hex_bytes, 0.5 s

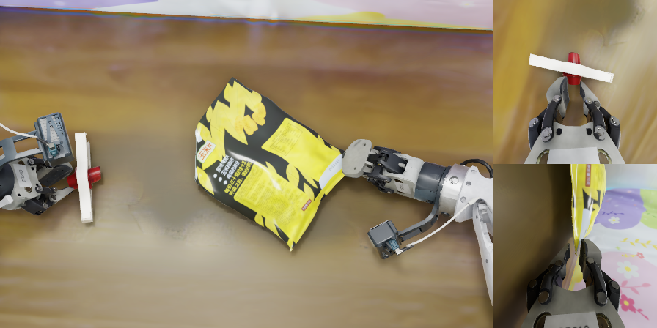R 154 1024 324, -88 29 37, -27 -96 12, 16. L -272 1036 289, 59 79 19, 36 -5 -93, 20. Camera 1055, 0 96 30, 100 0 0

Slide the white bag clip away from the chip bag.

800800800800800800E657BF7F67CB800800800FFF
